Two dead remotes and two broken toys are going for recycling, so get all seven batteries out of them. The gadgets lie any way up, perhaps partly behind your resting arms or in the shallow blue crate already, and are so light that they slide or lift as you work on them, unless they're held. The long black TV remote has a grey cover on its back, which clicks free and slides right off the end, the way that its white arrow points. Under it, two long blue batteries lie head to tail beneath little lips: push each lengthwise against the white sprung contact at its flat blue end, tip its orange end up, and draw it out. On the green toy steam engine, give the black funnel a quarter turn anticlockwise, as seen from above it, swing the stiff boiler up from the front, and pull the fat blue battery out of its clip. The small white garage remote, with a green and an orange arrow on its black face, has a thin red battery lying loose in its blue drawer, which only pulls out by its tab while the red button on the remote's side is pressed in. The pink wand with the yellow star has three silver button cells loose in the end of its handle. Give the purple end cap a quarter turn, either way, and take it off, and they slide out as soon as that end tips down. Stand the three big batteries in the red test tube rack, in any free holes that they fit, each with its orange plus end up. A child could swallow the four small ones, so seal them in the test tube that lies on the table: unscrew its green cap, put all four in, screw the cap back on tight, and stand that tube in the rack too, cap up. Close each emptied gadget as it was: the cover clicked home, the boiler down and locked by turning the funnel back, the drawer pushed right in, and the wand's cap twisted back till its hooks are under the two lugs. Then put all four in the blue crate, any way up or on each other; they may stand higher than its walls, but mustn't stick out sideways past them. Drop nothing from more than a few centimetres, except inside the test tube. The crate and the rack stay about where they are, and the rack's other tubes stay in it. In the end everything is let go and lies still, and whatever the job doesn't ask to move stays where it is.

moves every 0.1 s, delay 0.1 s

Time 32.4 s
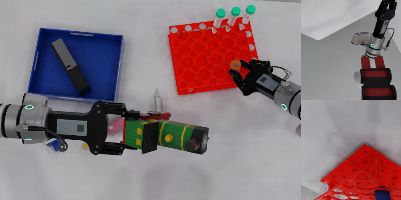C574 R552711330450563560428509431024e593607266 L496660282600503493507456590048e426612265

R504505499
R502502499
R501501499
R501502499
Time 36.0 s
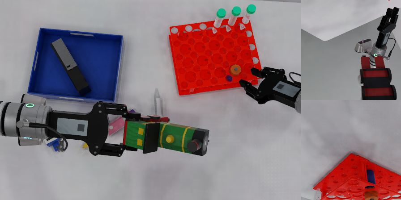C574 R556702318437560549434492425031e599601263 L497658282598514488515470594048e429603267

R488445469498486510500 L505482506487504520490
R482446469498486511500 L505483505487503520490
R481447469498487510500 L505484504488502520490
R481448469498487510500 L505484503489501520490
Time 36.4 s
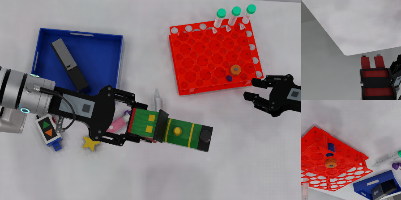C574 R550681305420551532453480414030e601589261 L498652284590538480523497597048e439582268

R480447469497487510500 L505484503489500521490
R480448468497486511500 L505484504489500522490
R479447468498486511500 L506484504490499522490
R481452470498487511500 L506485502490499522490
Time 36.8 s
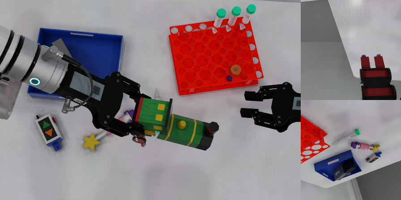C574 R541660291409539513474470408030e600581260 L500646286575560473517522596048e451570265

R480454472497487511500 L505485502491498522490
R485468479498490508500 L504490501494499517490
R489480487500493505500 L503493500497500511490
R495491495500497502500 L501498500498500506490
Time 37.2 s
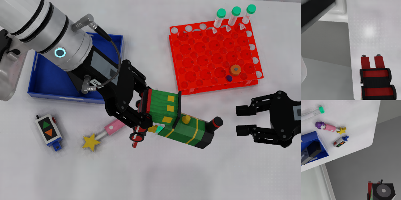C574 R535647282404528499490465407030e599577259 L501642286560574468507535593048e459567263

R498496499
hold
hold
hold
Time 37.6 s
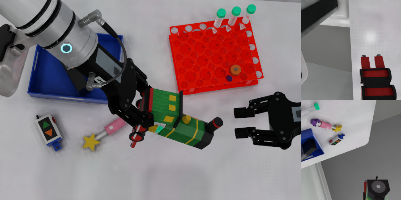C574 R535646282404528498491465407030e599577260 L501641286558575468506535593048e461567263

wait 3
R497500500
R495502500500499501500
R489505500
R484507500499498501500
R481507499
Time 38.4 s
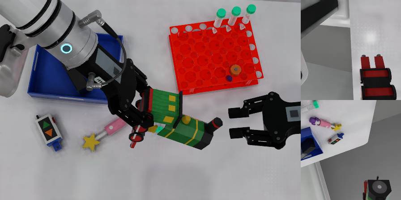C574 R531647282404527496493464407030e597578261 L501641286558575468506535593048e461567263

R480506500
R486504500
R491503500
R496502500500500500469
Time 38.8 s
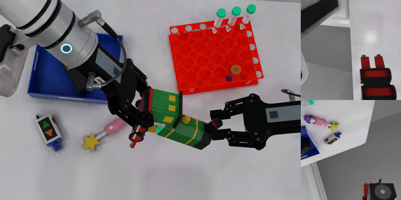C574 R525649282404527496494464407030e595579262 L501641286558575468506535593048e461567263

R498500500500500500469
R499500501500500500482
R499500500500500500485
R499500500500500500485
